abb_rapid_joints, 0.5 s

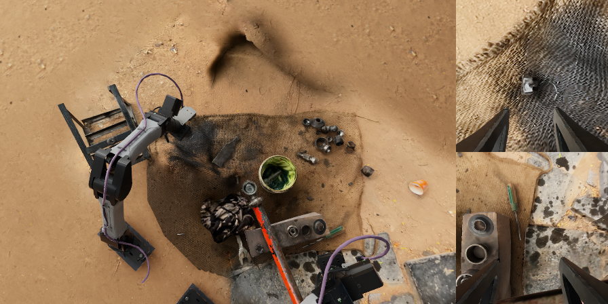R joints -23 108 108 -67 5 11, 401 -389 266, 33 -23 -92, -58 -82 0, 53. L joints 17 127 93 -39 5 16, 467 328 68, 29 0 -96, 0 -100 0, 42. Camera 301 -58 1100, 20 16 -97, 63 -77 0
T_ROB_R: MoveAbsJ [-23.4,108.5,108.3,-66.9,4.6,10.7], vmax, fine, tool0;
T_ROB_R: g_MoveTo 53.2;
T_ROB_L: MoveAbsJ [16.9,127.2,92.6,-39.1,4.8,16.4], vmax, fine, tool0;
T_ROB_L: g_MoveTo 41.9;

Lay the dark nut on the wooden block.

T_ROB_R: g_MoveTo 52.4;
T_ROB_L: MoveAbsJ [17.0,132.8,94.1,-35.2,5.5,18.6], vmax, fine, tool0;
T_ROB_L: g_MoveTo 38.8;
